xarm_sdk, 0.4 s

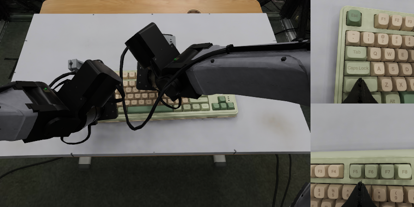R 355 -35 82, 61 14 -78, 3 -99 -15, 0. L 287 89 71, 62 -10 -78, 3 -99 15, 0. Camera -15 -25 589, 49 -2 -87, -2 -100 2
right.set_servo_cartesian([355.2, -35.2, 81.9, -168.9, -37.2, -5.0])
right.set_gripper_position(0)
left.set_servo_cartesian([287.0, 89.4, 71.1, 169.0, -37.2, 8.7])
left.set_gripper_position(0)

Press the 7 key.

right.set_servo_cartesian([354.1, -37.1, 80.0, -169.3, -37.0, -4.8])
right.set_gripper_position(4)
left.set_servo_cartesian([288.0, 87.6, 74.9, 168.0, -37.7, 9.4])
